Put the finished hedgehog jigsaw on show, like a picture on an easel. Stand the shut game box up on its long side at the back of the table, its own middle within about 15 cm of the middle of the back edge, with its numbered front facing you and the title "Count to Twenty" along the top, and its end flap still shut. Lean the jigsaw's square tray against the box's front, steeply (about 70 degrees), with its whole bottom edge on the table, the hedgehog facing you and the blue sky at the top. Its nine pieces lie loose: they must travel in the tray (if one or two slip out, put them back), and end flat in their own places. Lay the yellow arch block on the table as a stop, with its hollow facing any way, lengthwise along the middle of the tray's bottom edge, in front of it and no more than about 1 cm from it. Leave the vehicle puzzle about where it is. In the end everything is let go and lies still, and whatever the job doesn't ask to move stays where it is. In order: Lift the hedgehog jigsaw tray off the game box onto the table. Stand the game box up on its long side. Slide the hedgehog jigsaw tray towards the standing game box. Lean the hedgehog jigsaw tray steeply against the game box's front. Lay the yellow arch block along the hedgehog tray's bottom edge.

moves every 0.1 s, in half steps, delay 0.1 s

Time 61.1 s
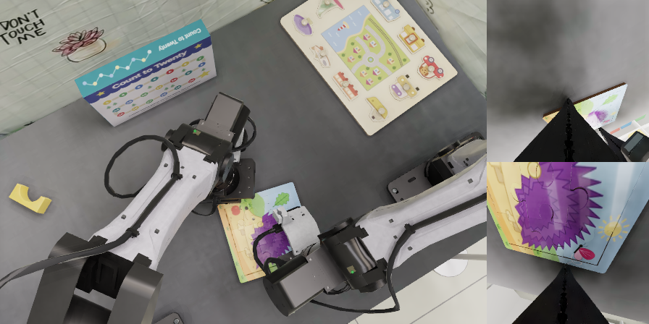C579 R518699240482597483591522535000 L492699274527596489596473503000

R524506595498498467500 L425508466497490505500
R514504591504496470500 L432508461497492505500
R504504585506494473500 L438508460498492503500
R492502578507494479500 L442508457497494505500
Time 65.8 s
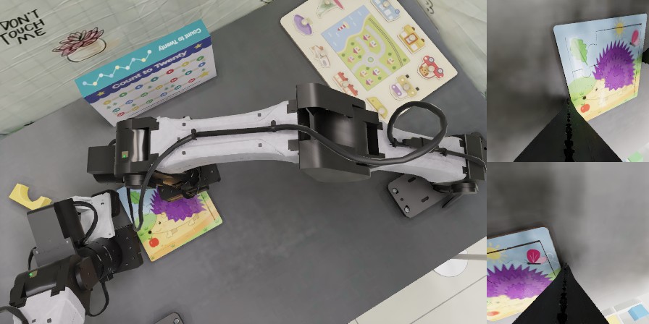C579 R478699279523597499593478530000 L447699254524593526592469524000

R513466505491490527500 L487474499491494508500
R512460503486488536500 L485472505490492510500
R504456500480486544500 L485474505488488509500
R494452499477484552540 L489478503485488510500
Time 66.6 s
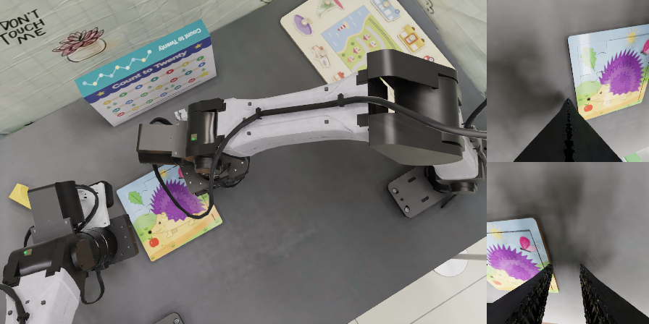C579 R482698280490599487592514537043 L444696255515598516593481532000

R473448487475480564500 L490486506484482512500
R469446487476480567500 L490486506486482513500
R468448484476480567500 L490484506486484513500
R468448484477478565500 L491486504486484513500
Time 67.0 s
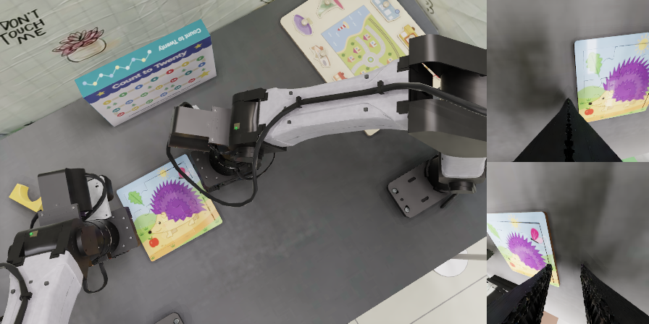C579 R482697279471593477585536538043 L443697256510599510592487537000

R469450482477478565500 L491486504486484513500
R473452482480480560500 L492486502487484511500
R479454484482480556500 L492486502487484511500
R484456484487482548500 L493486500490486510500
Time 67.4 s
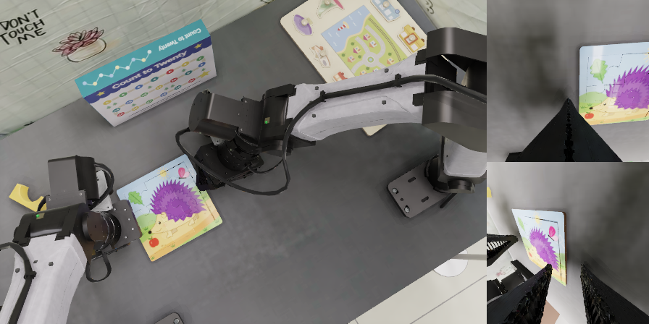C579 R479696277449579465570561537043 L442697257504600503590495543000

R489458487489484542500 L493486500491488508500
R493466489493486533500 L495490497494490506500
R495474493495488525500 L497496498495492504500
R499480495499490518500 L499500497498494503500
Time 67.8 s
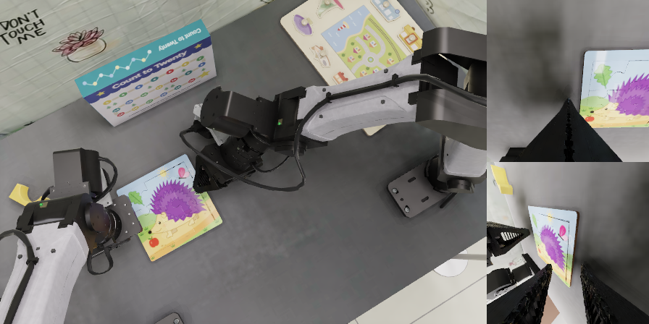C579 R477695276442571460561570536043 L441697257502600500589498546000

R499486497498490515500 L498504499
R506498497498492511500 L498504499
R511504497499492506500 L500506500
R513506498500494504500 L498506499
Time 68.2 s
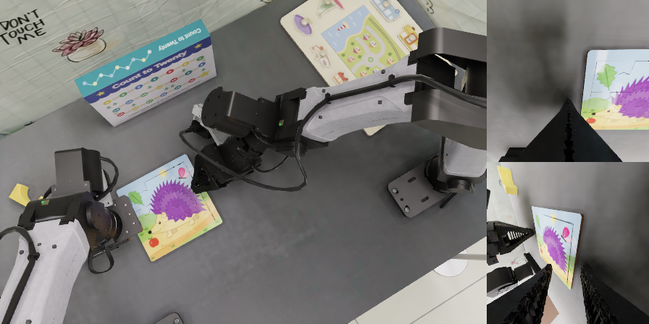C579 R476695276440569459558572536043 L441699257502600498589499546000

R515506497499494502500
R520512498 L500500500501496503500
R526518499499494497500 L500502500
R528522500499496495500 L499502497
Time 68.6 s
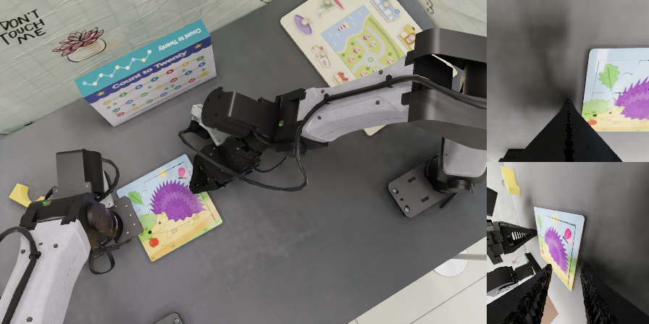C579 R475695276439567459557574537043 L441699257502600498589499546000

R529522498500496493500
R531522499500496493500
R531522499501496491500
R531522499501496491500
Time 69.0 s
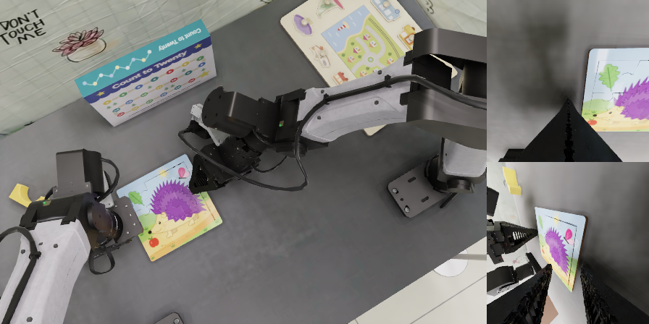C579 R475695276438567459556574536043 L441699257502600498589499546000

R531522499501496491500
R531522499501496491500
R531522499501496491500 L500502496
R531522499501496491500
R524518502500496493500 L508502514
R519514504500496493500 L515502527502496501500
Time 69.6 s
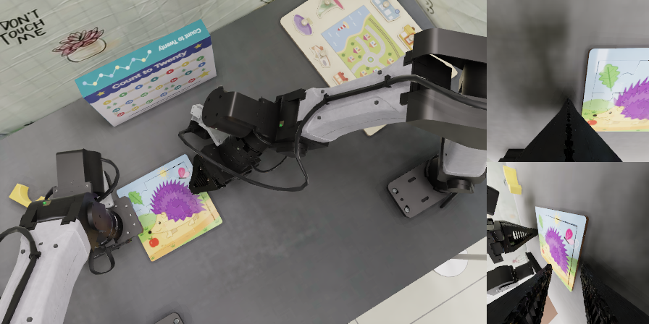C579 R475695276438567459556574537043 L441699257502600498589499546000

R513514505499496495500 L521500535503498499500
R510512503 L525494537506496497500
R508510502 L528492535507496495500
R506510501500498496500 L530488531507494495500
